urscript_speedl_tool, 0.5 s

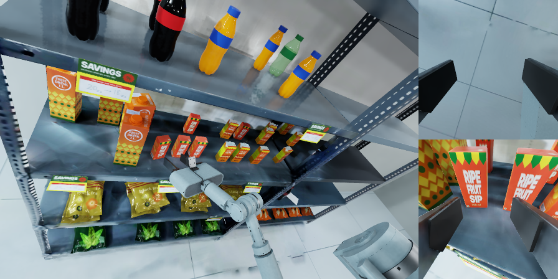R 127 557 476, -52 44 73, 82 1 57, 63. L -355 974 -266, -16 97 18, 82 3 57, 88. Base. Head -42 52. Camera 614, 30 62 73, 90 -43 0

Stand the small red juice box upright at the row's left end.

speedl(in_tool([-0.023, 0.016, -0.007, 0.00, 0.07, 0.00]), a=5) # right
rq_move(72) # right
speedl(in_tool([0.000, 0.000, 0.000, 0.00, 0.00, 0.00]), a=5) # left
rq_move(3) # left
set_base([0.000, 0.000, -0.004])
set_head([0.00, 0.00])
